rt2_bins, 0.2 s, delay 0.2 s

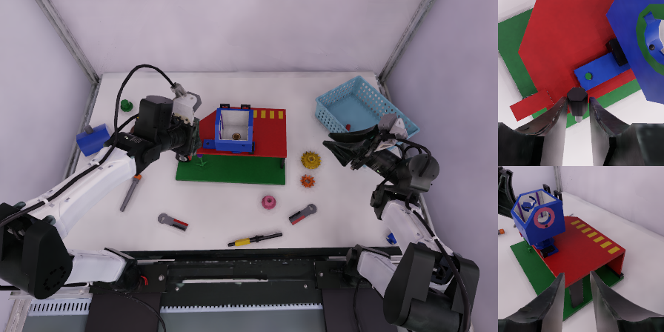R 291 -233 253, 61 78 13, 79 -61 -1, 25. L 348 127 163, 64 -43 -64, -49 -87 10, 19. Camera -89 -10 837, 47 -2 -88, -2 -100 1

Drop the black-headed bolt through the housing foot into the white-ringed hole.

0 128 128 128 128 128 128 181 126 128 130 121 107 131 255
